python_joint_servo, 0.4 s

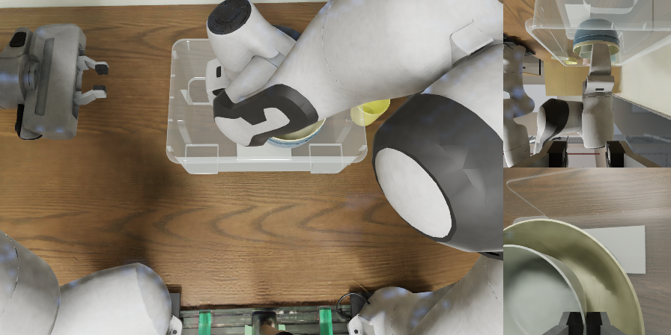R joints 32 20 0 -132 -19 143 -88, 430 -2 113, 0 -24 -97, -2 97 -24, 2. L joints 22 14 12 -136 -63 72 21, 390 281 273, 3 -100 0, 100 3 0, 29. Camera 30 38 891, 32 -1 -95, 0 -100 1
right.servo_j([0.566, 0.343, -0.006, -2.303, -0.331, 2.489, -1.530])
right.gripper.move(0.002)
left.servo_j([0.387, 0.253, 0.213, -2.375, -1.091, 1.258, 0.361])
left.gripper.move(0.029)

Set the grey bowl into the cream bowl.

right.servo_j([0.565, 0.384, -0.011, -2.293, -0.347, 2.524, -1.515])
right.gripper.move(0.000)
left.gripper.move(0.030)
